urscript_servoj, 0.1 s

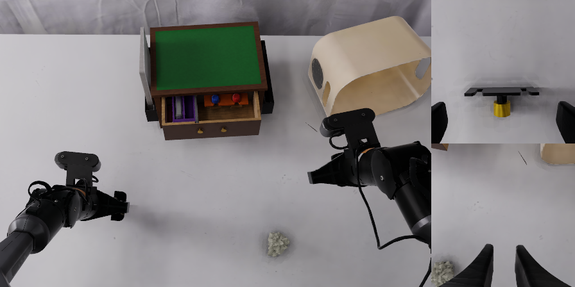R joints 6 84 -67 1 54 -1, 338 -211 201, 40 10 -91, 25 -97 0, 19. L joints -10 90 -40 -3 21 0, 316 255 60, 38 -4 -92, -10 -100 0, 93. Camera -9 8 972, 45 1 -89, 2 -100 0
servoj([0.1050, 1.4696, -1.1637, 0.0205, 0.9387, -0.0235]) # right
rq_move(207) # right
servoj([-0.1696, 1.5760, -0.6920, -0.0480, 0.3681, -0.0011]) # left
rq_move(18) # left

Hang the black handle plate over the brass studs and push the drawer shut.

rq_move(206) # right
servoj([-0.1714, 1.6014, -0.6914, -0.0545, 0.3419, 0.0090]) # left
rq_move(15) # left
